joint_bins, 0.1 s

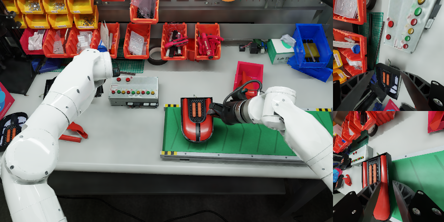R joints -5 -27 13 -96 157 40 -46, 535 -151 115, 45 50 -75, -4 -82 -57, 26. L joints -26 -67 40 -54 -32 34 -50, 702 273 143, 53 24 -82, -82 -11 -56, 60. Camera -9 -12 965, 56 2 -83, -2 -100 -4

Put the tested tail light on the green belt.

127 129 128 128 127 128 129 41 128 128 128 128 128 128 128 188
